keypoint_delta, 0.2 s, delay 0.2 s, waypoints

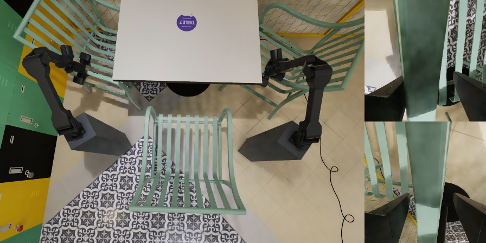R 504 1177 557, -3 95 30, -50 25 -83, 52. L -598 1185 580, 13 95 27, 33 -30 90, 48. Camera 1004, 0 98 21, 100 0 0

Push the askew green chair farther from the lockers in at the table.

R497509492496501496503498504 L517497520503494504506497515
